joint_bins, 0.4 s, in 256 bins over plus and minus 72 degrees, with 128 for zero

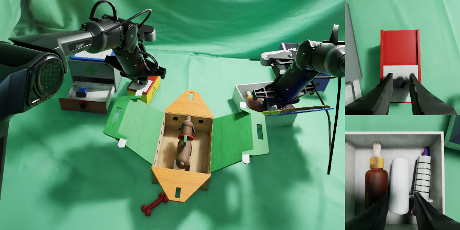R joints 7 126 -95 7 41 -14, 508 -213 42, 35 10 -93, 28 -96 0, 33. L joints -17 125 -103 5 43 -6, 527 149 75, 46 -11 -88, -23 -97 1, 22. Camera -130 16 575, 72 5 -69, 10 -99 4

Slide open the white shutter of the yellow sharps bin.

128 126 125 127 132 129 85 128 131 122 128 131 129 0
